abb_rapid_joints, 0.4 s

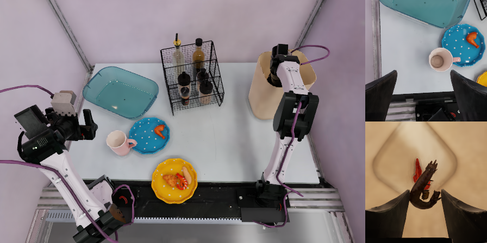R joints -8 121 108 -57 20 26, 449 -412 115, 29 -37 -88, -64 -76 11, 50. L joints 38 47 72 -70 33 28, 186 354 290, 81 -7 -58, -8 -100 1, 86. Camera -198 -23 943, 52 4 -86, 1 -100 -4
T_ROB_R: MoveAbsJ [-8.0,120.9,108.0,-56.8,20.0,25.9], vmax, fine, tool0;
T_ROB_R: g_MoveTo 50.1;
T_ROB_L: MoveAbsJ [37.9,47.1,71.8,-70.2,32.7,27.6], vmax, fine, tool0;
T_ROB_L: g_MoveTo 85.6;

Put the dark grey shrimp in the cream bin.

T_ROB_R: MoveAbsJ [-8.8,123.5,106.5,-55.8,16.9,27.8], vmax, fine, tool0;
T_ROB_R: g_MoveTo 7.6;
